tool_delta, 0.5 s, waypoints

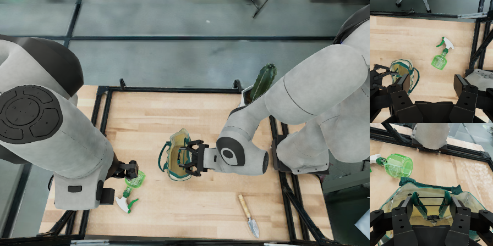R -8 845 251, -77 59 23, 9 -26 96, 51. L -168 536 112, 1 100 1, -100 1 -2, 62. Camera 1024, 0 90 43, 100 0 0

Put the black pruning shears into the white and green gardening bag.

R492490517502500499466 L500500500500500500499
